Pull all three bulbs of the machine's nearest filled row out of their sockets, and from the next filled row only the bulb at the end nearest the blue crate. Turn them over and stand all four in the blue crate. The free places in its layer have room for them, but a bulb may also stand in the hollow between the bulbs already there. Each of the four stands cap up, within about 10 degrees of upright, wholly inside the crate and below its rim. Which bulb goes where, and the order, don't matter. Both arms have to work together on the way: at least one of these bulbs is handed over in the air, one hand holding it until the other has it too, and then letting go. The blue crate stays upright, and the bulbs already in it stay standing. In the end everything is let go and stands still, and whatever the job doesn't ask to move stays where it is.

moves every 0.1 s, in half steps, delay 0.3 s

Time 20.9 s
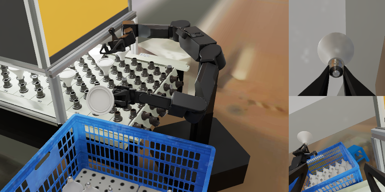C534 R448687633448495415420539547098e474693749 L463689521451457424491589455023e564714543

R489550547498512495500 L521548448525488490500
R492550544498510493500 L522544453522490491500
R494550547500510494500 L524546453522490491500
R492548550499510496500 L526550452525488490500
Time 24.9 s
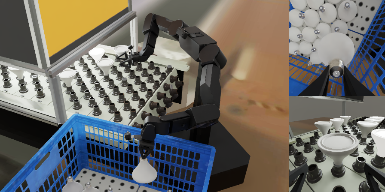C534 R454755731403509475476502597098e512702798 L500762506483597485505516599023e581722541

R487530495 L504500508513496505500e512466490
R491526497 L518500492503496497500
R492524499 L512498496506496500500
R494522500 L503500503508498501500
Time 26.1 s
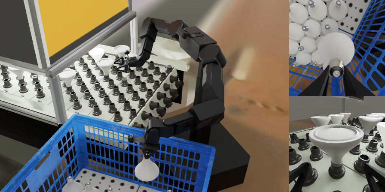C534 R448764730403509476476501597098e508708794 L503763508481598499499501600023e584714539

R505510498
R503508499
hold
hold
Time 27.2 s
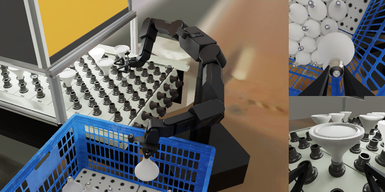C534 R448765730404510476476500597098e508708794 L503763509481598500500500600023e584714538

L473548528501514498500e467490503
L471556532499514497500e460488505
L467564543501518496500e452490508
L470568547501522496500e445488510
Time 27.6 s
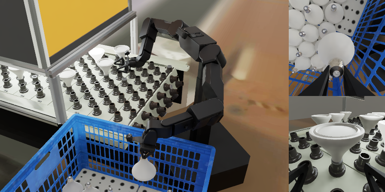C534 R449765730404510476476500597098e508708794 L499767511478598501506500600023e582712538

L475566538499520496500e445486510
L487564529499518496500e447484510
L494560523499518496500e448482513
L500554517498516495500e450482514
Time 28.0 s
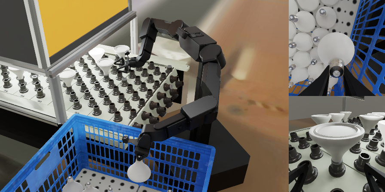C534 R449765730404510476476500597098e508708794 L494778519478597504519500598023e574709539

L502546511498514495500e452484514
L506540507498514495500e457484514
L506532500497510497500e458486515
L508524495497508497500e465488513
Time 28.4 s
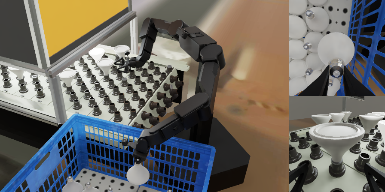C534 R449765730404510476476500597098e508708794 L493789524479597508531499595023e565705541

L509516493497508497500e472490511
L503512492497506497500e477494511
L499506497e482496508
L493502502e488498504
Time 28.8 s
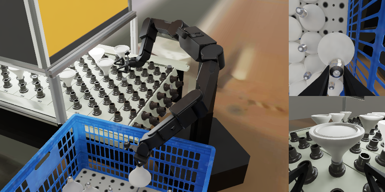C534 R449765730404510476476500597098e508708794 L495794524480598509537499593023e559702543

L492500504
L492500505
L492502505
L492502505
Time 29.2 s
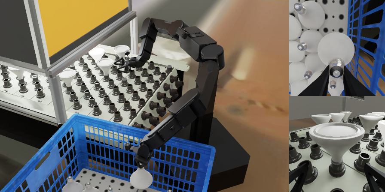C534 R449765730404510476476500597098e508708794 L496795523482598509539499592023e557701544

L494502504
hold
hold
hold
R475506493 L509520503
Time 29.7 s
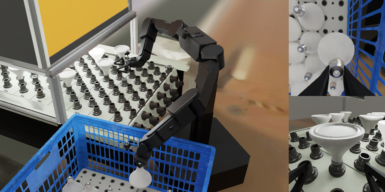C534 R449765730404510476476500597098e507708794 L495795524482598509540499592023e556701545

R449512488 L516540510
R432508488 L523556519
R431498492 L532568524502504494500
R441498498 L525564526501504496500
R453494495 L513556522
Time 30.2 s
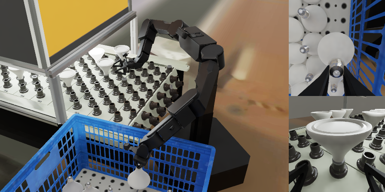C534 R444768728404512474474501597098e506710792 L494797523479597507537501593023e556702545

R465492498 L511542517
R469490497 L509536510
R470490495 L509532499
R470488495 L510530497
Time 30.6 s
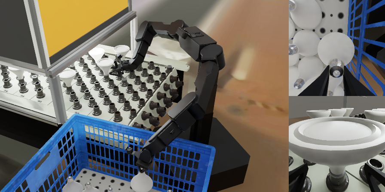C534 R435770726404512475475500597098e502712789 L497807526479597508538500592023e556708546

R474488495 L511528500
R482486498 L510520502
R487486500499502504494 L509520499
R492486499499502504494 L508522501
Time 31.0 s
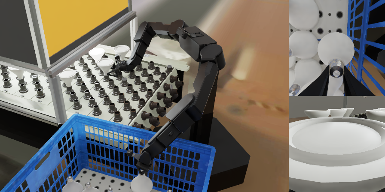C534 R431771726404512475475500597098e501713788 L497812527479597508538500592023e553711547

R492486499499500502488 L510526502
R492488497497500501488 L509524503
R492486499499500504488 L511516500
R493490502499502502488 L509512499
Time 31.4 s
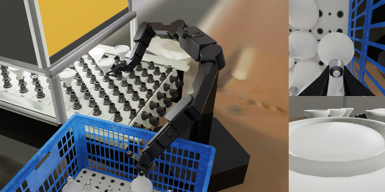C534 R431771725404512475475500597091e500713787 L497814526479597508538500592023e552713548

R495494502499502502488 L508508501
R497494501499500502488 L510510502
R500500500500500500488 L509510503
R499500502500500500488 L509510503
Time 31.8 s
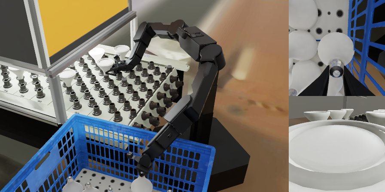C534 R430770725404511475475500597071e500713787 L497815526479598508538500592023e551714549

R500500500500500500494 L507508505
R500500500500500500494 L504504501
R500498500500500500494
R500500500500500500504
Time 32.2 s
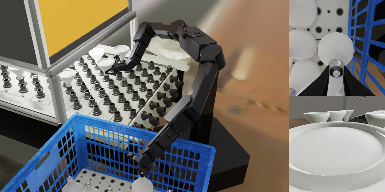C534 R429769725404510476475500597067e500713787 L498816526480598508539500592023e551714549

L494502498
L489502494
L485500488
L488498481
L491496478
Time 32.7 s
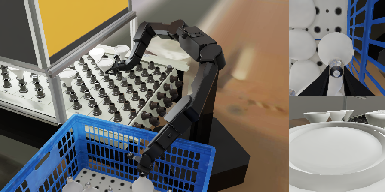C534 R429769725404510476475500597067e500713787 L498817527481598509540499592023e550715550

L491498478
L495498483
L498500487
L503498491
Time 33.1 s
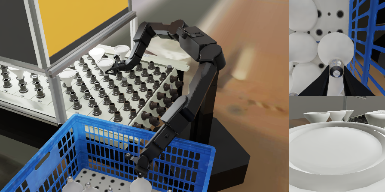C534 R429769725404510476475500597067e500713787 L495817526481598510540499592023e547717553

L503500492
L502498494
L502498494
L501500496
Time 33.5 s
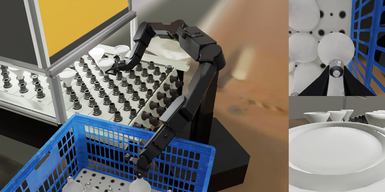C534 R429769725404510476475500597067e500713787 L494817525481598509539500592023e545718554

L501498496
L501500496
hold
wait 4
R500486500500500500506 L499500502501500498528
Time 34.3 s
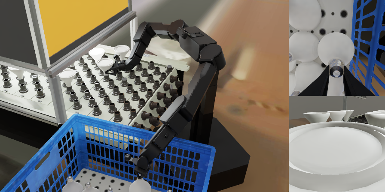C534 R429769725404510476475500597067e500713787 L495816524481598508539500592023e545718554

R500472500 L499500502501500498528
R503466499 L496470499500498500520
R507466498 L499440496501494503500
R508470496 L495420507506496507500
R510468497 L498414489504486508500
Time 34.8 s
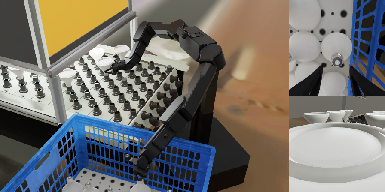C534 R429767725404511476476500597066e500712787 L495817523482598507539501592048e546717554

R511464498 L494422493507476509500
R511468498 L493442502507482509500
R525466501 L495438490505478510500
R541466504 L498434482505470510500
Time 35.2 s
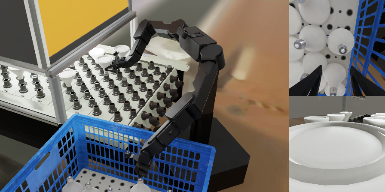C534 R430763726404512476476499597065e502709789 L497805519482598503529502596049e554708547

R559464507 L498424476504468512500
R567470508 L500424472504466512500
R576476507 L497428478504468512500
R579478505 L495430479504470512500
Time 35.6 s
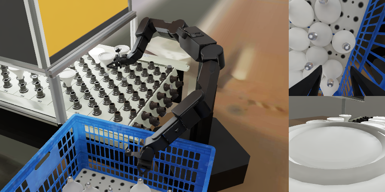C534 R434757728403510477477499597065e505705792 L497794514477597499509503600049e563701542

R555486501497496497500 L493450491503484510500
R545488489498494495500 L495454492503484510500
R539488487499494496500 L497456490504480508500
R542484484499494497500 L496450488503480510500
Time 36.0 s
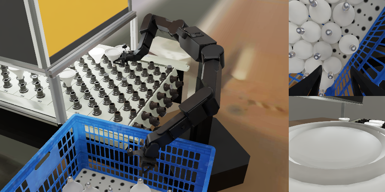C534 R445751730403509477476499597065e510701797 L499783507473596493486503599049e571696539

R529490489 L494462493502490507500
R524492486 L493470502504494506500
R522492487501494498500 L494470500504490508500
R521492482498494499500 L493466495504490508500
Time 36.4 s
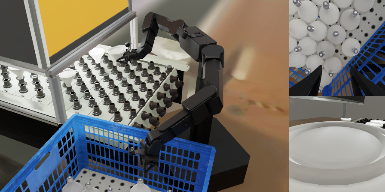C534 R451748729404510475475500597065e512699798 L500777503472595488472504596049e574693538

R519492488 L494468498504492508500
R517494487499496497500 L494472498502492507500
R518496485499494497500 L494472500504494506500
R516492487 L494472500504494506500
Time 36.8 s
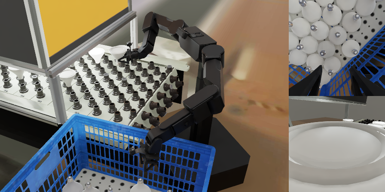C534 R453746727404509473473499596065e512699798 L500774501471595487466503594049e576692538

R513490488 L492474497502494507500
R512492490 L493478502502496505500
R510494491 L493484506504500506500
R507496492 L493484508504500506500
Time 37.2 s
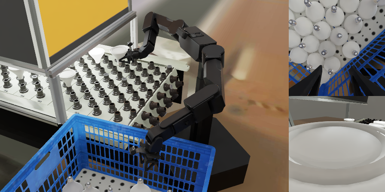C534 R455746726404510472472499596065e512699798 L500772500471595485461503592049e576691538

R507496494 L493486506
R507496494 L495486507
R505496493 L496490505
R503498497 L497494503
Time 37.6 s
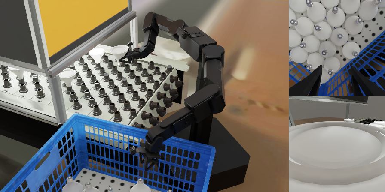C534 R455746725405510472472500596065e512699798 L500771499471594485460502591049e577691538

hold
hold
hold
hold
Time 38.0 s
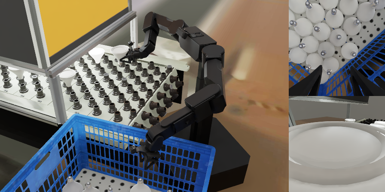C534 R456745725405510471471500596065e511699798 L499769500469594486459500591049e578691538

R484496475500494500500 L495496496487508495500
R469490450500490500500 L492494493476516489500
R468490454497492501500 L490496498481514489500
R465490455499494502500 L494504500479512488500
R459488455502494501500 L487506500471518485500
R464488459 L484504509481516489500
R466486458499494502500 L483500506479516488500
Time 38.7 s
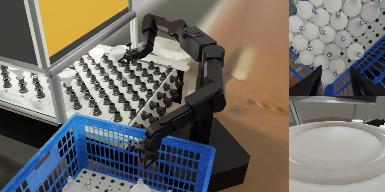C534 R453743716407511465464501593065e508701795 L499767497472593476465513593049e577689538

R461486456503494499500 L484496498471518485500
R464482459 L486500503481514489500
R469480457499494504500 L478496507478514490500
R468480452500494500500 L479490499470516489500
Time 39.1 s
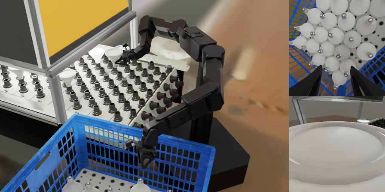C534 R448741707409512460460500591065e503703791 L497766496476590463475531592049e574688539

R468476460499496502500 L482492504478514490500
R472472456499494504500 L478490507478514490500
R468472454502494501500 L477484500470516489500
R469474461 L479490505477514492500
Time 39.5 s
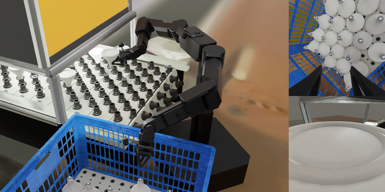C534 R443737697412512455454501589065e497703786 L494763495477584451484546587049e571686539

R473470456499494504500 L475488510477514494500e488506504
R472472454500492500500 L473478505469516491500e489508502
R473472463 L475488510481512495500
R475464457499494504500 L471488515479514494500
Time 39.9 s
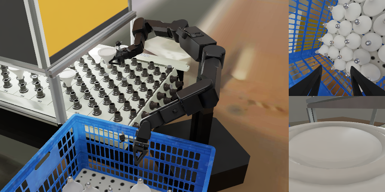C534 R440731688414511450450501586065e492702781 L491758494476576439494561579049e569685540

R474462448500492500500 L465476513468516495500
R470444436499492504500 L459466519463518495500
R475440433499492504500 L457462525462518494500
R478442437499490502500 L457454525461518496500e483506506
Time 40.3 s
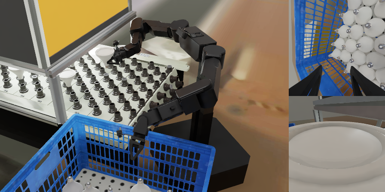C534 R437726680418512445444501583065e488700776 L486752493473564428500575566049e567685541

R478438439497490501500 L456454527463518497500e486510503
R479434441497492501500 L459456532468514501500
R481436442497494501500 L459458536464516500500
R486434439497492501500 L454454545463518501500
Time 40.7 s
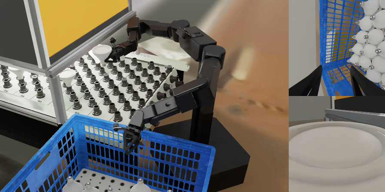C534 R435716666423512437437499577065e482696768 L479741495465542416508591542049e564684542

R489434438497490501500 L458452544461516501500
R489432443497492501500 L459444547460516505500e485508505
R491432443497494501500 L462444552462516505500e489512502
R495432443497492501500 L467450556469514510500
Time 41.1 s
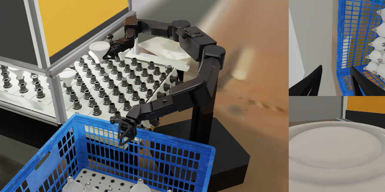C534 R434705654428512431431499572065e478690760 L472730500457518412508598517049e561684543

R499430440498490499500 L467452560463514508500
R499430444498492499500 L466452569466514507500
R499428444496492501500 L469452572463516508500e485506507
R506430443496492501500 L474442571462516512500e490508503
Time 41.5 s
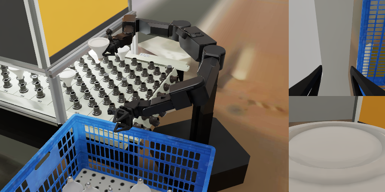C534 R436693642434512426425499566065e476684752 L467715508450490414501599488049e560684544

R507432445496492499500 L482448568469512514500
R512430445498490499500 L484458577466512511500
R511430447497492501500 L484454586465514513500
R514432445496492501500 L487454587465516513500e488510504
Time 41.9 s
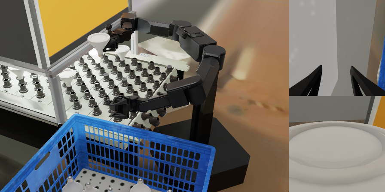C534 R439682631440512421420499560065e474678744 L463702520445464425491592463049e557683545

R519436443496490499500 L492452585465514515500e494514500
R523436444496490499500 L503456580472512519500
R526436446496490499500 L503468584469512516500
R527444450496492499500 L503470586471512515500
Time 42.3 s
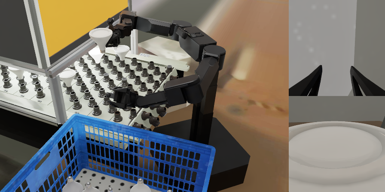C534 R444670620447511416415498553065e474671736 L461690535445440442478578441049e555683546

R526452452496492499500 L503474584472512513500e493520502
R518464464499494497500 L504480565477510511500e501530496
R519466465499494497500 L512486554484508513500
R527462461497494497500 L514488567476508514500
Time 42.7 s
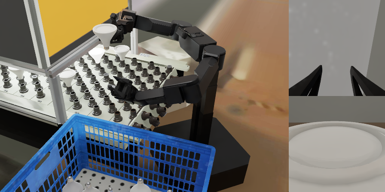C534 R451661609454511412411498546065e474666727 L464681550451422460464559428049e554683547

R526466463497494497500 L510490559481508510500
R533470461498492499500 L511490562479508511500e499530497
R533472463497492497500 L517484576473510516500e499536497
R528474465497494497500 L517492553489508513500
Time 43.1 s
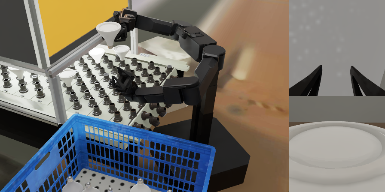C534 R458656602459511409409499541065e475662721 L467676560459413474456544422049e554686546

R535474464498492499500 L517500557481508512500
R532474465499494497500 L519496564477508515500
R529476466497494497500 L516496561483510513500e496532501
R516480478 L508500543489508507500e501544498
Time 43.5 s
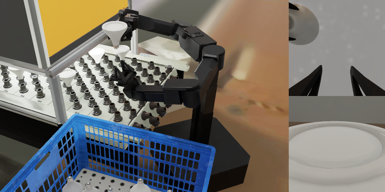C534 R466652595465511407406498535065e477660715 L471672571468406490449526418049e555689546

R508486484 L507504526498504506500
R506484485499500497500 L507510532490504505500
R513482481499496497500 L510502538489506507500
R514484484 L507502534492506505500e497538501
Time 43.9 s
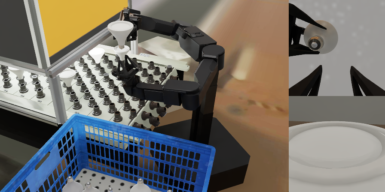C534 R472650590469511405405498531065e478658710 L475669579476403501445513418049e555692545

R504486489 L504504531492506504500e500548500
R502488488497500497500 L504510518499504504500
R504486489497498497500 L502510524495504502500
R504486489 L504504525494504504500e497532503
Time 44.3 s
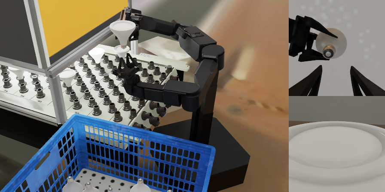C534 R475648587471511405404498529065e479657707 L477668584480402508443504418049e555695545

R503488491 L505504527494504504500e499538504
R501488492 L502510513
R498490495 L497512514
R494490498 L498506512
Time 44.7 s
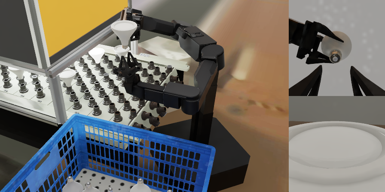C534 R477648586472511404404498528065e479657706 L478667587483402512442500418049e555699545

R492492499 L498508512
R492492499 L498508512
R494494498 L498508512
R498496499 L497508509
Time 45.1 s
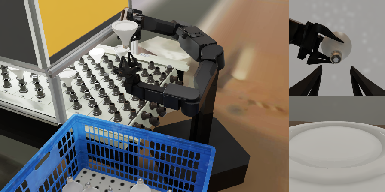C534 R477647585473511404404499527065e480656705 L478668587484402511442500419049e556702545

L498506506
L499504502
hold
hold
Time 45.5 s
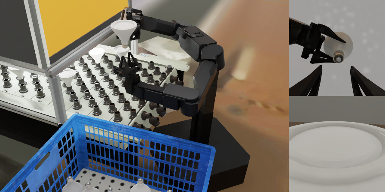C534 R477647585472510405404500528065e480656705 L478668588484402512441500419049e555702545

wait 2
L497478497499500497500
L495456492500500494500
L500444487
L507438492e508492496
L506450489e508498496
L506456489
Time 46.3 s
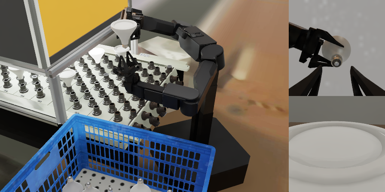C534 R477646585472510404404500528065e480656705 L476666589479403513440502420049e555702545

L500480494
L503486492
L503488492502500501494
L503488492502500501494
